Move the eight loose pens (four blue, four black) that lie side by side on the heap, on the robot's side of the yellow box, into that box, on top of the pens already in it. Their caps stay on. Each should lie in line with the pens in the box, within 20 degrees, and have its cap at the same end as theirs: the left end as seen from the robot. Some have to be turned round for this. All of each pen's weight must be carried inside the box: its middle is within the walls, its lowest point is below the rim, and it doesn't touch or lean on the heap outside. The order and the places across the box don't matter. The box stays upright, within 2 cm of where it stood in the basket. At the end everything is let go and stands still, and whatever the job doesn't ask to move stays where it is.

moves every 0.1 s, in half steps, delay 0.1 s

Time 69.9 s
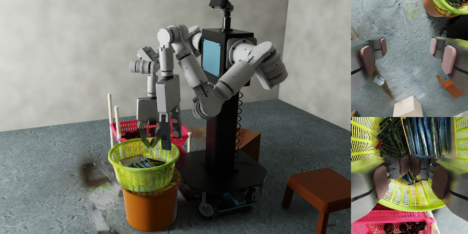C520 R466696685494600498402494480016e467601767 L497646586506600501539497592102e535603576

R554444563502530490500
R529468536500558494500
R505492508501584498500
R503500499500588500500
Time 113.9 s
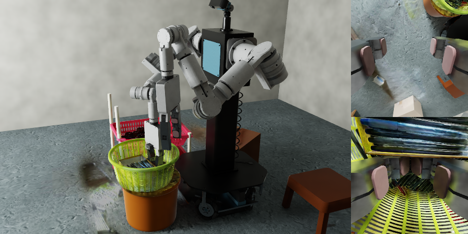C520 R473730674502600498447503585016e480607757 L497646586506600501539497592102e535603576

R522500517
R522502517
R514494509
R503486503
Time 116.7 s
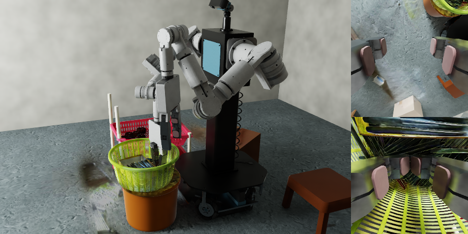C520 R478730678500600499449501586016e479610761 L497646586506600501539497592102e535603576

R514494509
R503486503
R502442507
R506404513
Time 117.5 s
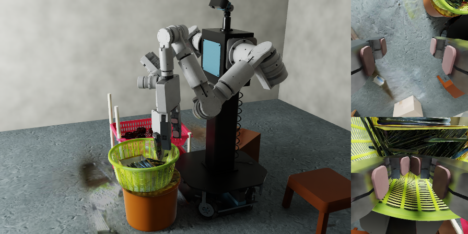C520 R481717681500600499450501587016e474608765 L497646586506600501539497592102e535603576

hold
R501494498500496500500
R500490500502492501500
R500494500502454501500
R501498498500416500500
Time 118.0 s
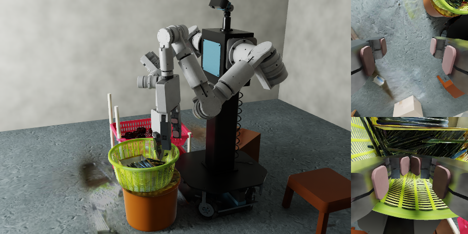C520 R481717682500600500442500581016e473607764 L497646586506600501539497592102e535603576

R498498499500406500500
R497498501500406500500
R498500499500408500500
R498500499500408500500
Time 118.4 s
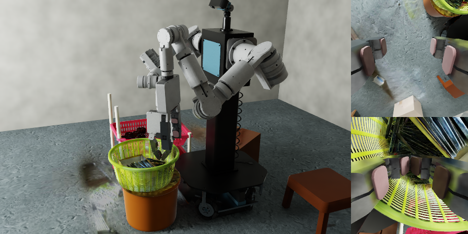C520 R481716682500600500403500523016e472604764 L497646586506600501539497592102e535603576

R497500501500408500500
R497500501500408500500
R500500500500448500500
R498498499499490502500
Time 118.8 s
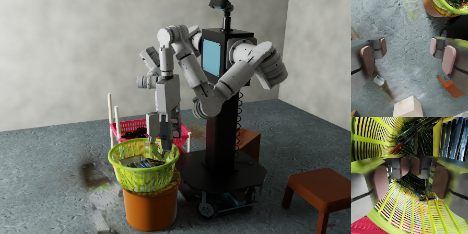C520 R481716682500600500409500459016e471601763 L497646586506600501539497592102e535603576

hold
hold
hold
hold
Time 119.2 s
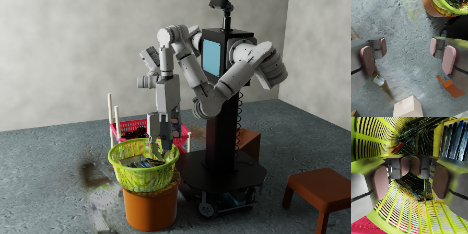C520 R481716682500600500410500457016e471602763 L497646586506600501539497592102e535603576

R499518497499500502500e506514500
R496552488496500511500e522544504
R499572480492500516500e534564506
R507556481492500510500e530552507
R507524494e514524503
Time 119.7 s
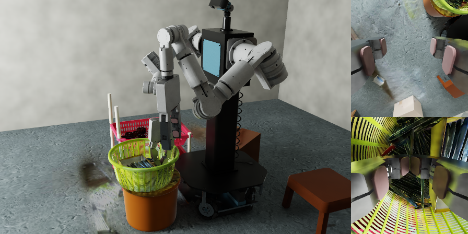C520 R480727679492600496410491457016e475609764 L497646586506600501539497592102e535603576

R503504499
hold
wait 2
R500506500e506502496
R498518499500506500500e510508495
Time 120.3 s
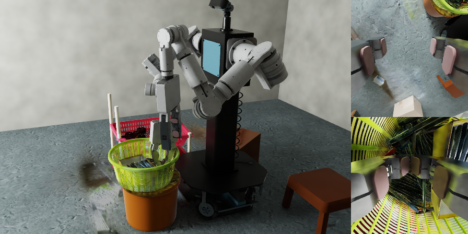C520 R480728678491599495410490457016e476611764 L497646586506600501539497592102e535603576

R500522500500508500500e513508494
R502512501e508504495
hold
hold
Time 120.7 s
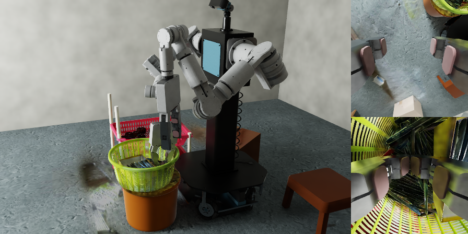C520 R480731679491599495409490461016e477613764 L497646586506600501539497592102e535603576

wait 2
R499502504
R497502508
R497502518503500497500
R497500526505500493500
R497500526503500491500
R494500528503500491500
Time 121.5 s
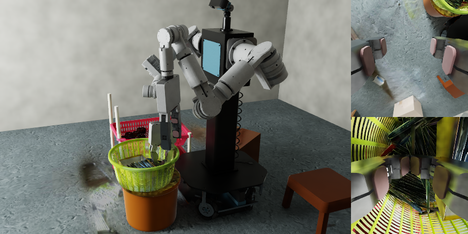C520 R480731681494600497408493460016e476613766 L497646586506600501539497592102e535603576

R495500530505500491500
R494500528505500491500
R495498526503500491500
R495498530503502491500
